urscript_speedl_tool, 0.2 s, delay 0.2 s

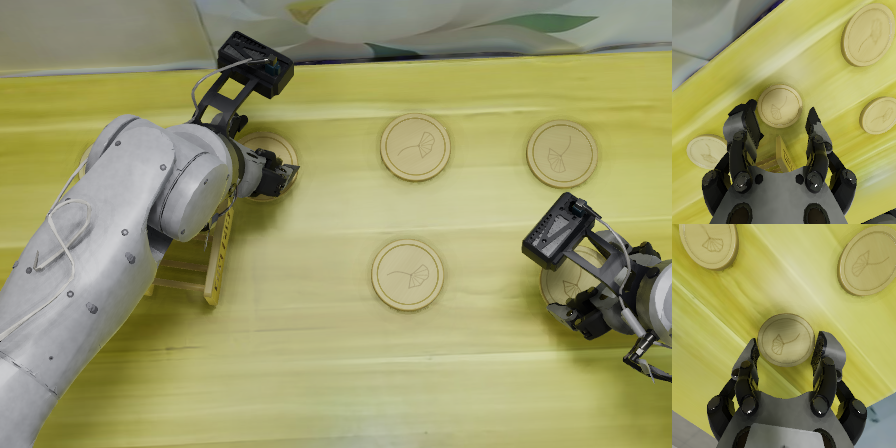R 248 1123 199, -35 90 27, 65 3 76, 76. L -78 1115 330, 29 90 34, 86 -9 -50, 62. Camera 1163, 0 97 23, 100 0 0

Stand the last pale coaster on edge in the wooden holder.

speedl(in_tool([0.202, -0.121, 0.024, 0.29, 0.43, -0.23]), a=5) # right
rq_move(132) # right
speedl(in_tool([-0.011, 0.072, -0.199, -0.56, 0.33, -0.80]), a=5) # left
rq_move(179) # left
